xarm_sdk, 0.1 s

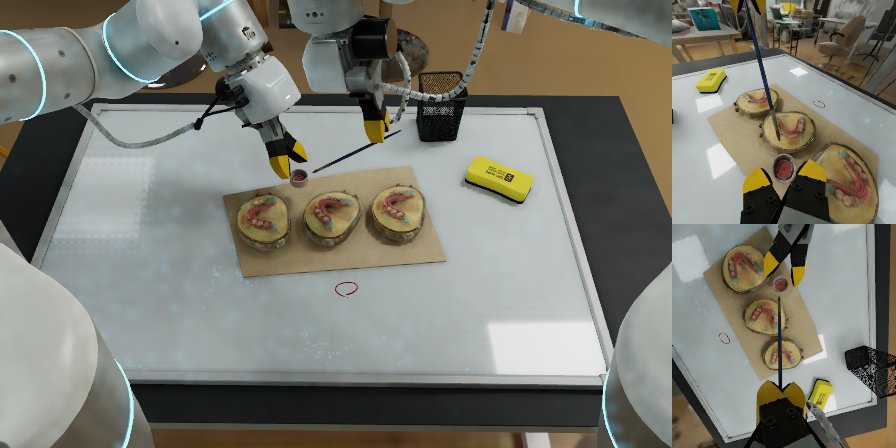R 770 -59 187, -7 -19 -98, 95 -31 0, 3. L 814 70 74, -42 -49 -76, -76 65 0, 30. Camera 62 29 838, 64 -2 -77, -3 -100 0
right.set_servo_cartesian([770.2, -59.4, 186.5, -179.8, 11.7, 71.9])
right.set_gripper_position(21)
left.set_servo_cartesian([814.4, 69.8, 74.4, 179.9, -40.3, -130.4])
left.set_gripper_position(192)

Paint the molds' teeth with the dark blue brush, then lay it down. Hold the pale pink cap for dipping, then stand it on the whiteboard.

right.set_servo_cartesian([766.8, -71.1, 176.3, -179.8, 11.8, 72.9])
right.set_gripper_position(0)
left.set_servo_cartesian([814.4, 69.8, 74.3, 180.0, -40.3, -130.5])
left.set_gripper_position(0)
